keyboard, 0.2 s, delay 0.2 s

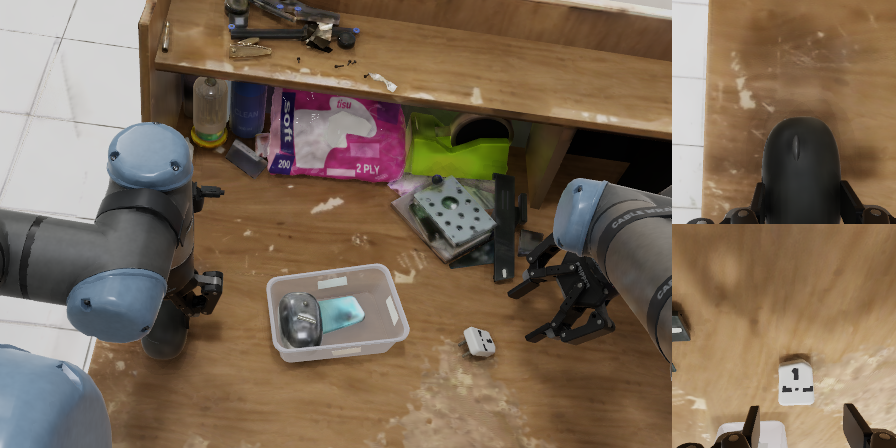R 353 873 492, -56 81 -15, 22 -2 -97, 60. L -93 908 475, 0 100 -1, 100 0 3, 53. Camera 952, 11 82 57, 99 -13 0

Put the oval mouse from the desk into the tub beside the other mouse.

R> x1 L> d38 r10 w5 e18 x41
